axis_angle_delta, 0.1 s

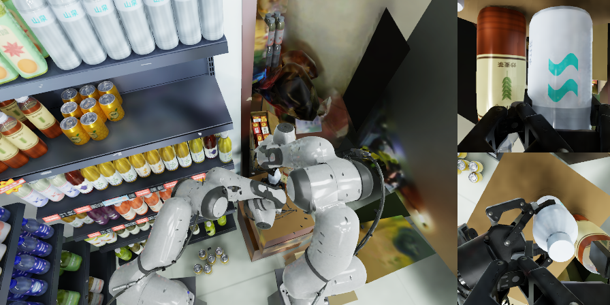R 545 -262 -429, -3 -1 -100, 70 -72 -1, 69. L 551 -264 -531, 88 -34 -34, 36 93 -1, 60. Camera -86 8 740, 55 -2 -84, -8 -100 -3

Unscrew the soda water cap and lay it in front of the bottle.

right position: 0.0 0.2 -1.0; rotation: 0.53 -0.85 0.00 1.7; gripper: 6.8
left position: -0.1 0.2 0.0; rotation: 0.70 0.69 0.20 0.3; gripper: 2.1
